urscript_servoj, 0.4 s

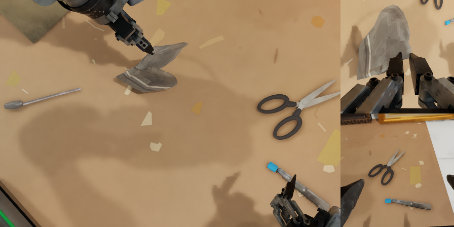R joints -94 54 38 107 29 -19 -14, 427 -312 240, 78 26 -57, 29 -96 -3, 101. L joints 32 -40 34 -103 -105 34 -31, 415 74 200, 25 -46 -85, -18 -89 42, 9. Camera 194 -197 960, 20 20 -96, 70 -71 0
servoj([-1.6377, 0.9413, 0.6570, 1.8648, 0.4998, -0.3400, -0.2493]) # right
rq_move(0) # right
servoj([0.5564, -0.6969, 0.5971, -1.7939, -1.8397, 0.5867, -0.5493]) # left
rq_move(232) # left

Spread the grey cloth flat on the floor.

servoj([0.6302, -0.6576, 0.6168, -1.8917, -1.7922, 0.4815, -0.5619]) # left
rq_move(255) # left
